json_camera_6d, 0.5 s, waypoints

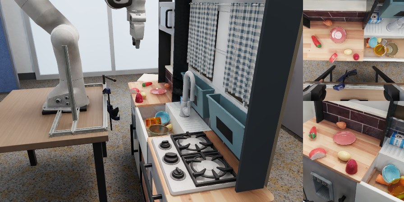R -77 -277 1168, -3 93 38, 22 38 -90, 78. Camera 494, -1 -92 -39
{"arm": {"position": [-0.077, -0.277, 1.168], "rotation": [0.975, -0.052, 0.214, 0.218, 0.376, -0.901], "gripper": 0.078}}

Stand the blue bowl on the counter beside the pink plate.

{"arm": {"position": [-0.030, -0.200, 1.152], "rotation": [0.957, -0.015, 0.289, 0.276, 0.341, -0.898], "gripper": 0.078}}
